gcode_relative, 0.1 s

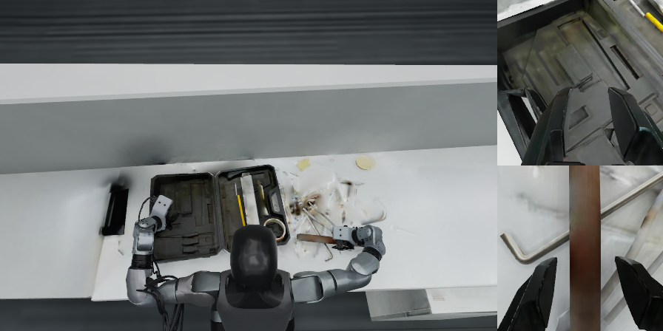R 217 -318 32, 11 50 -86, 99 -10 7, 51. L 269 297 147, 64 -32 -69, -44 -90 1, 31. Camera -117 32 1144, 51 0 -86, 2 -100 2

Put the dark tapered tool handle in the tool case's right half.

T1 G91 G1 X-0.8 Y0.0 Z-0.6 A0.0 B0.0 C0.0 S49.5
T2 G91 G1 X0.0 Y0.0 Z0.0 A0.0 B0.0 C0.0 S30.2
